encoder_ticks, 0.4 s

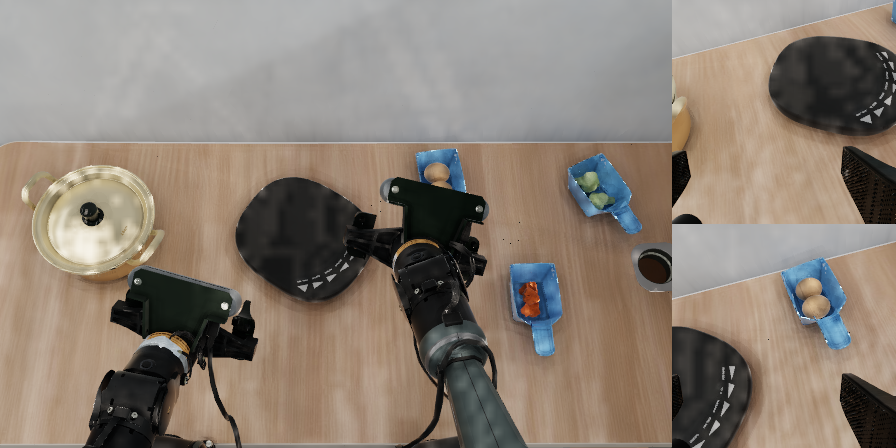R joints 9 64 -31 -14 22 35, 282 -127 126, 66 4 -75, -15 -97 -17, 100. L joints -12 36 -12 2 25 5, 195 125 113, 75 -13 -65, -24 -97 -9, 100. Camera -120 -42 976, 44 1 -90, 1 -100 0
2148,2782,1693,1883,2297,2449,100,1913,2462,1913,2076,2332,2106,100

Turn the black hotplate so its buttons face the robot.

2227,3025,1487,1817,2413,2641,100,1858,2631,1841,2068,2370,2115,100
